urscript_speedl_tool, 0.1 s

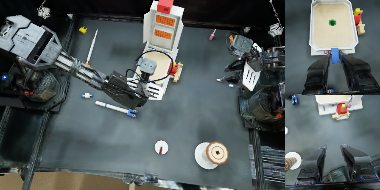R 285 591 314, -48 85 22, 42 0 91, 32. L 27 717 340, 22 74 64, 95 -1 -31, 16. Camera 802, 1 93 38, 100 -1 0

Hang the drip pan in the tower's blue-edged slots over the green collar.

speedl(in_tool([0.000, 0.000, 0.000, 0.00, 0.00, 0.00]), a=5) # right
rq_move(133) # right
speedl(in_tool([-0.022, -0.005, 0.017, 0.01, 0.11, 0.01]), a=5) # left
rq_move(255) # left
